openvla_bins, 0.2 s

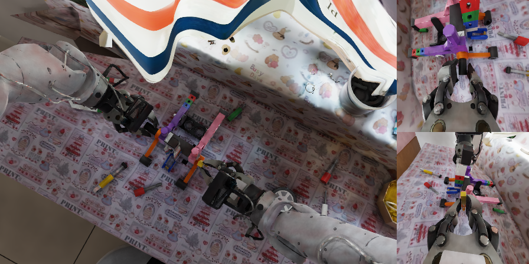R 14 74 955, -76 -51 40, 55 -83 -2, 10. L -114 -10 1025, 70 48 53, -57 82 0, 19. Camera 1030, 0 -23 -97

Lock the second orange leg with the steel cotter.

129 129 131 128 128 128 0 128 128 128 128 128 128 0
